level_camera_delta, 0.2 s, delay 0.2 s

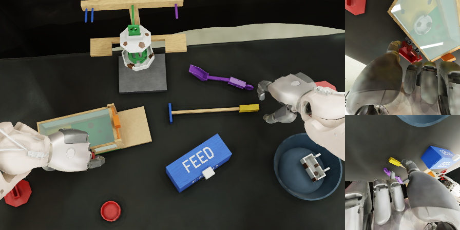R 238 984 353, -18 98 -1, 12 1 -99, 39, tips -48 -73 200, -46 -123 200, -22 -78 97, -3 -80 91, 16 -86 80. L -225 977 221, -7 97 24, 97 1 24, 60, tips -51 63 198, -51 138 199, -25 79 98, -3 80 93, 15 86 83. Camera 1055, 0 95 32, 100 0 0

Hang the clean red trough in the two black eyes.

R473523523499504504499 L499509499500500500483i500500500
